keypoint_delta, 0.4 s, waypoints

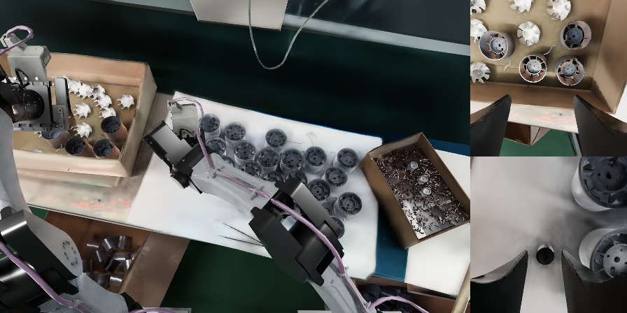R -115 793 358, -7 73 68, 99 0 10, 36. L -382 621 362, 1 82 57, 100 0 -1, 66. Camera 814, 0 91 41, 100 0 0

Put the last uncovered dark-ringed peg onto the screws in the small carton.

R502500500504500500495499499 L500500500505500500496500500
